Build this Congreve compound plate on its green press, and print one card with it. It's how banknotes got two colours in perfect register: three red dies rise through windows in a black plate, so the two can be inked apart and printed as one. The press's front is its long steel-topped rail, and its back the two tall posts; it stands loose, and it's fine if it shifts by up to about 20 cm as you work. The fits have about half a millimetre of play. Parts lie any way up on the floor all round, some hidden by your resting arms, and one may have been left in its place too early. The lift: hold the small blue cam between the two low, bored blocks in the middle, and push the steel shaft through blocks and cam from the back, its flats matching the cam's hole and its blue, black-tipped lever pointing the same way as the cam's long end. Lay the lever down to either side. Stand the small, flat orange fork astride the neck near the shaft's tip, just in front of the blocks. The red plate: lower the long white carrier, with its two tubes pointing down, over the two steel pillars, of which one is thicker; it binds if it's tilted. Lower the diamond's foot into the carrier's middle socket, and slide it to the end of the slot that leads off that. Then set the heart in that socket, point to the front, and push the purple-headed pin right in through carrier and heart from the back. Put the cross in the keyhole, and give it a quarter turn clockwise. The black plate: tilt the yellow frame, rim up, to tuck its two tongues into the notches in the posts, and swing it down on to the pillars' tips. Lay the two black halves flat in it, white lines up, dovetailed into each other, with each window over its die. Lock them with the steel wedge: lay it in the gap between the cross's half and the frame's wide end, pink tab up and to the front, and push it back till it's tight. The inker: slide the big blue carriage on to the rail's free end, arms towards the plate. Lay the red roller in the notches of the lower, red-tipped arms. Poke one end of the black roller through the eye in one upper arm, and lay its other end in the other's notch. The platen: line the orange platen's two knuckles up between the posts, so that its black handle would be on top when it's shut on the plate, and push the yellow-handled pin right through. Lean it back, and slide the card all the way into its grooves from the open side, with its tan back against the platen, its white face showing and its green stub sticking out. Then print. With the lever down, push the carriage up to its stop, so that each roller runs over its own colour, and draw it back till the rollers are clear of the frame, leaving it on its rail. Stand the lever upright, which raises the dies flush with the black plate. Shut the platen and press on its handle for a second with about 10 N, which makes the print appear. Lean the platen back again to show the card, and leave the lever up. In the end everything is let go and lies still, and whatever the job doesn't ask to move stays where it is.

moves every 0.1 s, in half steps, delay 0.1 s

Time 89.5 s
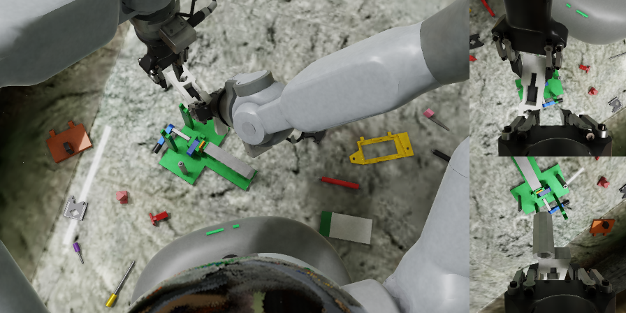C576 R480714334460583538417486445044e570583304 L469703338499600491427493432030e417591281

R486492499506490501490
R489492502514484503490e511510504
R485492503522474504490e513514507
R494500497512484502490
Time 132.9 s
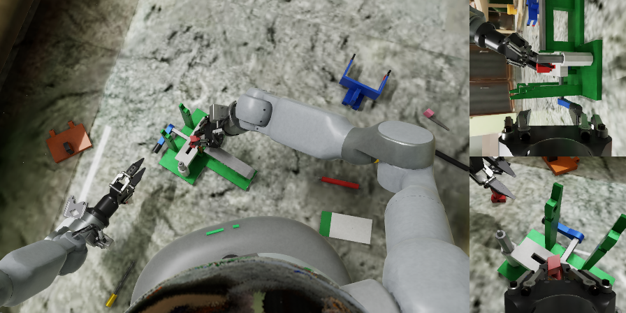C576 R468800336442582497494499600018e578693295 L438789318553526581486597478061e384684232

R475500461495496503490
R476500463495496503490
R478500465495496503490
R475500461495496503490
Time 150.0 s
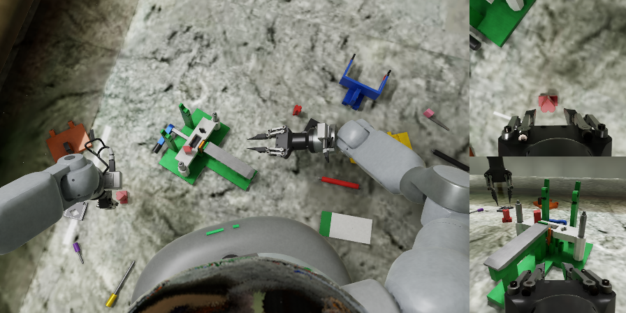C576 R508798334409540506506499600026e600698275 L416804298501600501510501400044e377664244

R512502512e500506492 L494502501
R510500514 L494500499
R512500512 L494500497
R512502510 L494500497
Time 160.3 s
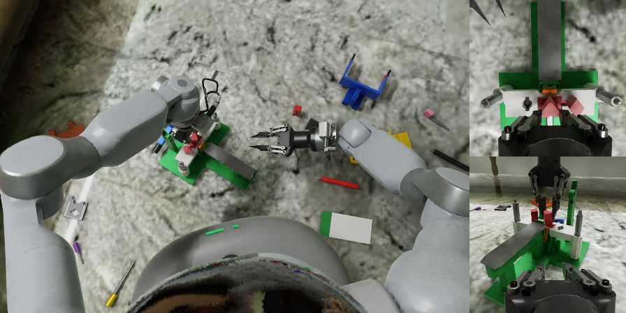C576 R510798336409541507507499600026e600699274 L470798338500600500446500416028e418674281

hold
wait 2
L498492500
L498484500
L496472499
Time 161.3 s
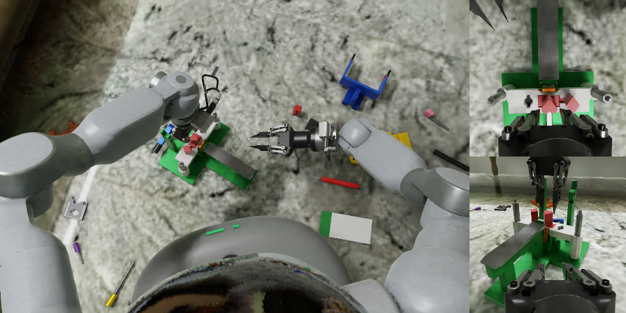C576 R510798336409541507507499600026e600698274 L470791338500600500446500416031e414670282

R508480514502486480500e522476514 L477436483494512497500
R505468519505484483500e524474515 L474440487494512497500e456474486
R487466524503486486500 L468454476494510497500e453480477
R476468532503484484500 L460462466496510497500
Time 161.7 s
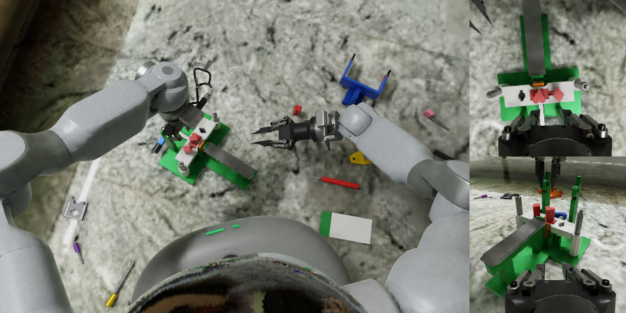C576 R511796338415552500498498600026e603695277 L466781335502600496440498420031e407664280

R466464538503484482500 L447462459496510497500
R474478520502490490500 L468476474498508498500
R470480517502488490500 L467482471498506500500
R468484518499484484500 L454482461496508499500
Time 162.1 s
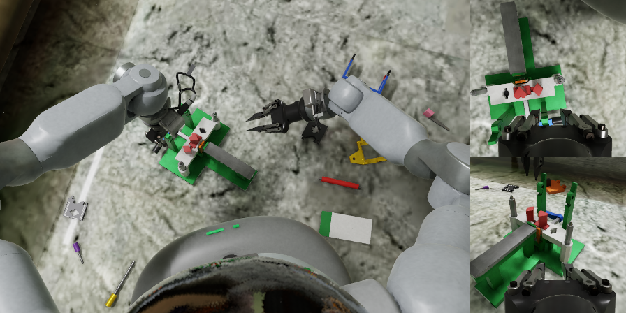C576 R508791344421561493490497599026e601691284 L458775328503600494435498424031e397660274

R454466540503482484500 L437480456496508499500
R467480522502488490500 L462488473
R480494510500488490500 L465492471498504498500
R486500508499484484500 L452490463496508497500
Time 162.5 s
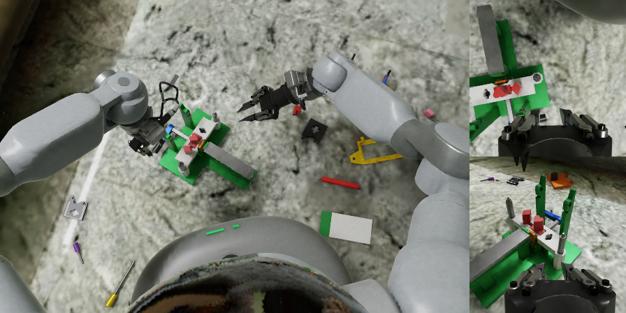C576 R502786350428568487479498598026e594688292 L449772321504600492431497427031e389657268

R474488518501482482500 L433490455496506499500
R478492508500488490500 L464492473
R490500498 L465496471498504498500
R501506496 L454496463498508498500
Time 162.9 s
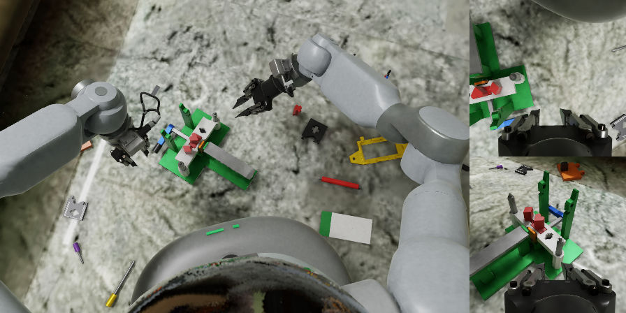C576 R499785352436574481471500596026e588685298 L440771314505599489429496430031e383654261

L434498453498506500500
R497500495 L465498471
R497500495 L465500471498504498500
R497500495 L454502465498506498500
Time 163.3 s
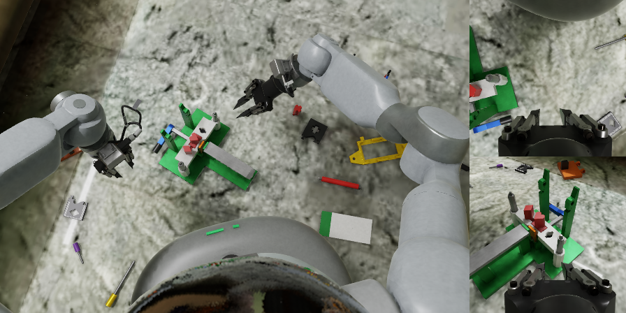C576 R499785352436575480471500596026e588685298 L431771307506599488426496433031e377651253

R499500496 L434506453498504500500
R499500496 L463504471
R499500496 L465506469498504500500
R496500497 L456510461496508497500
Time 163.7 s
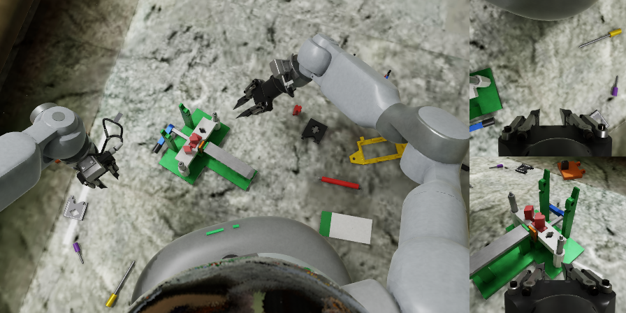C576 R499785352436575480471500596026e588685298 L422772300506599486423496436031e373649246

R496502497 L438514450496506497500e480502445
R498502498 L459508470e487506461
L463510471498502500500
L457514468498506498500
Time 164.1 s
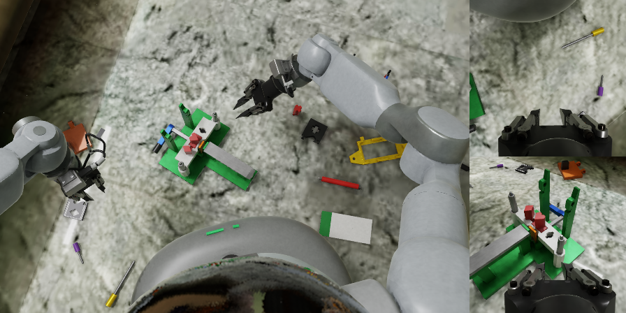C576 R499785352436575480471500596026e588685298 L413774292507598484420496440031e370649238

L440522452496506497500
L459514468
L463518471498502500500
L458524466498506498500
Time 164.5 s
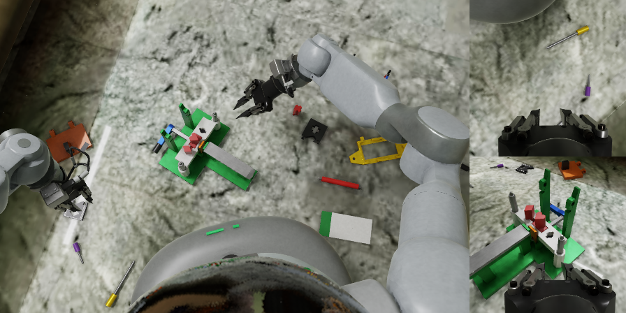C576 R499785352436575480471500596026e588685298 L405777285509598483418497443031e369648232

L440532450496506499500
L461520468
L465524471496502499500
L461534468496506497500
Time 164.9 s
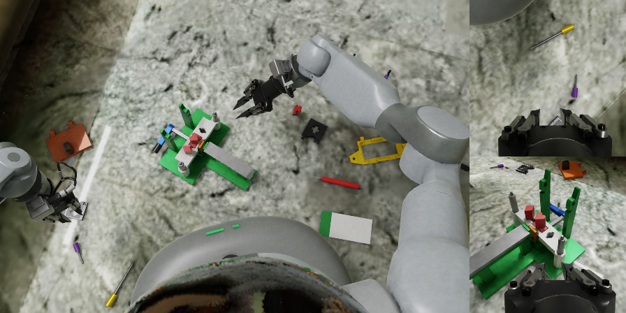C576 R499785352436575480470500596026e587685298 L397782278509598481416497447031e368648229

L447546456496506499500
L465528471
L470534474498504500500
L470548476499506496500
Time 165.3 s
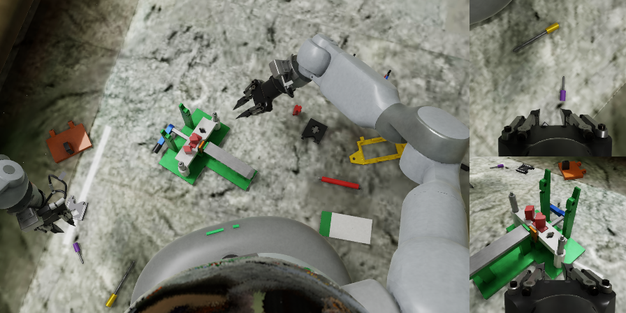C576 R499785352436575480470500596026e587685298 L390789272510597479413498450031e368650228

L466556465494506497500
L472538476
L484534487498504500500e507506528
L489534492e510506532
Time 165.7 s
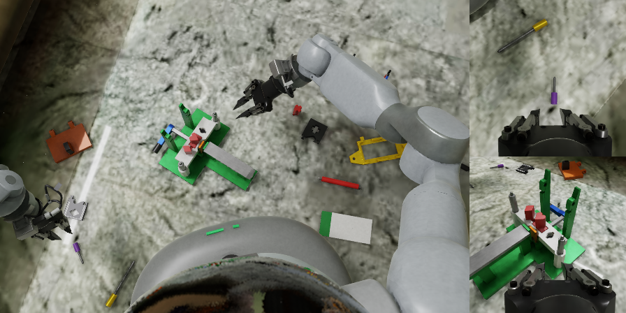C576 R499785352436575480470500596026e587685298 L386798267511596476411499454031e369653230

L487532492498504500500
L489526496
L493522495498502500500
L493518495
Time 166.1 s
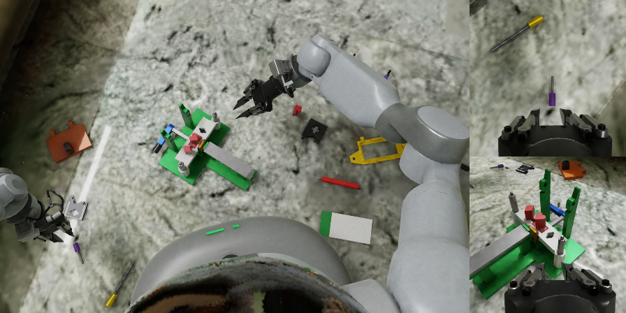C576 R499785352436575480470500596026e587685298 L385804266512596475410500456031e371655235

L494516497500502500500e507500526
L495516495e507496528
L492514499500504500500
L492512499
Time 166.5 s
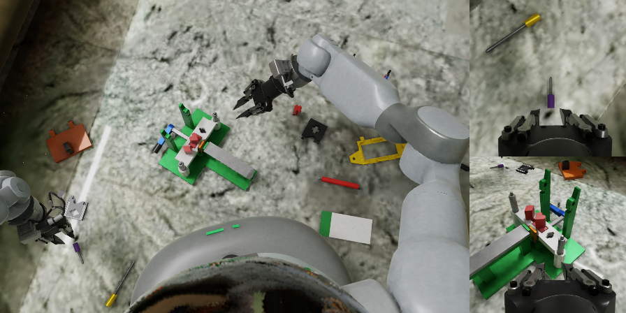C576 R499785352436575480470500596026e587685298 L384807265512596475410500457031e372656239

L494508499
L496504497e505498515
Le503496515
L497500504
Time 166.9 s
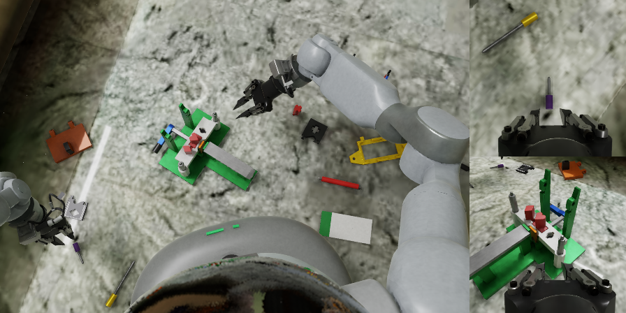C576 R499785352436575480470500596026e587685298 L384808264512596474409500458031e373656241

L499500504
L499500504
L499500504
L499500504
L499500504
L499500504
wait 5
L501518496
L503538493500502502500
L505544485
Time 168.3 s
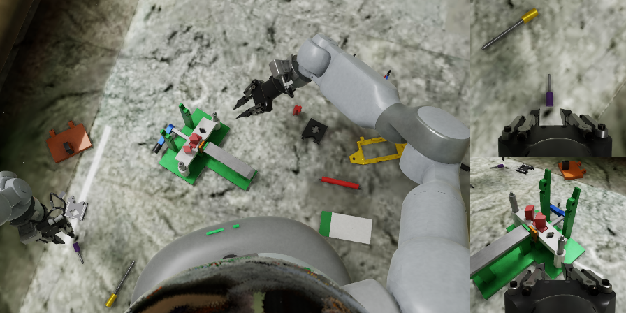C576 R499785352436575480470500596026e587685298 L384811265512596475409500458031e374657243

L503540484
L498526487500500502492e514512521
L500514492500500500492e510502522
L499508496498500500495
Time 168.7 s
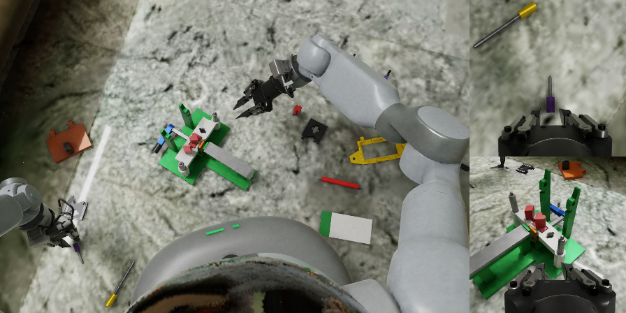C576 R499785352436575480470500596026e587685298 L385817263511596475409499459027e377662246

L496508497
L501506496500500500476
L501502492500500500476
L501500494500500500486
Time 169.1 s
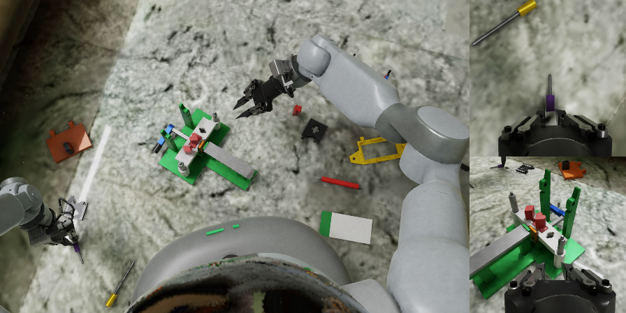C576 R499785352436575480470500596026e587685298 L385819263511596475409499458014e378662248

L499500494498500500488
L499500494498500500488
L499500496500500500488
L501488496
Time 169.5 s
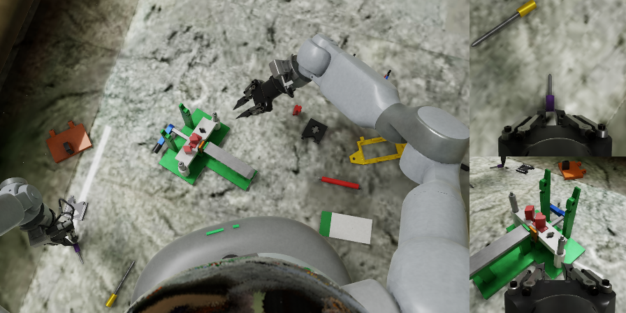C576 R499785352436575480470500596026e587685298 L385818263511596475409499458013e378662248

L501476494
L499454496e483456495
L503438496e479444492
L502458498
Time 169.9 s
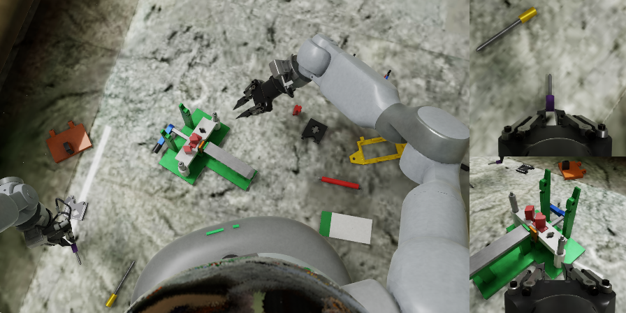C576 R499785352436575480470500596026e587685298 L385812263511596475409499458013e376657247

L505488493
L504500491
L501500494
L501500494
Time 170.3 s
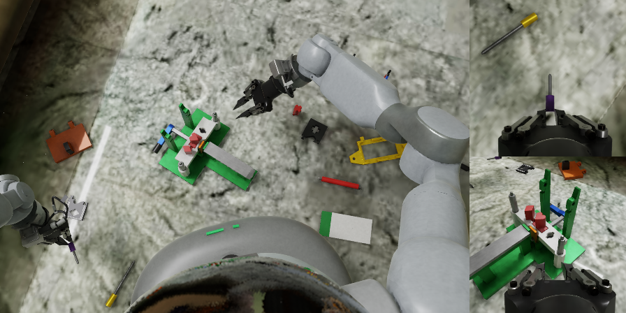C576 R499785352436575480470500596026e587685298 L385809263511596475409499458013e374653246

L501500494
L501500494
L501500494
L501500496
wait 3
L485490524506496499490
L474480550514492501490
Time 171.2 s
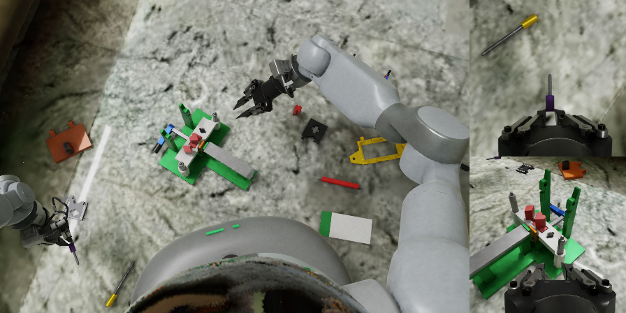C576 R499785352436575480470500596026e587685298 L385808263511596475409500458013e374653245

L464474571520490502490
L481482549514494501490
L488486551510494500490
L494484566513492498490e504490513
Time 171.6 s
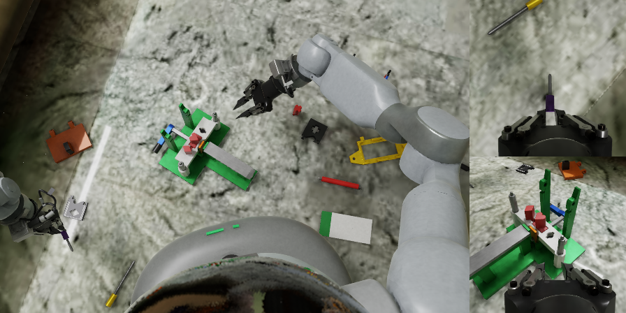C576 R499785352436575480470500596026e587685298 L380805272512598484412503453013e372650243

L494480586516492499490
L494488554512496500490
L503490551508496500490
L508488567511494498490
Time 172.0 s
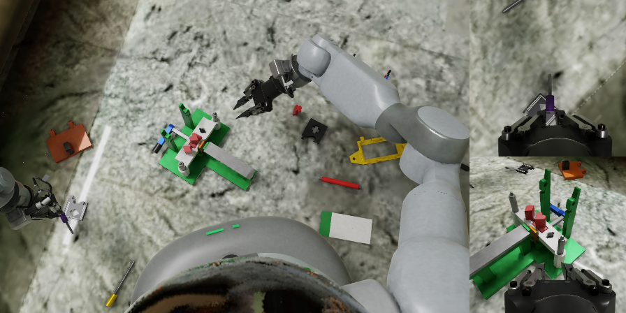C576 R499785352436575480470500596026e587685298 L379802284513599493414508450013e373649245

L510484585513492498490
L506488556509494498490
L510490555506496499490
L516492566509496498490e515500531
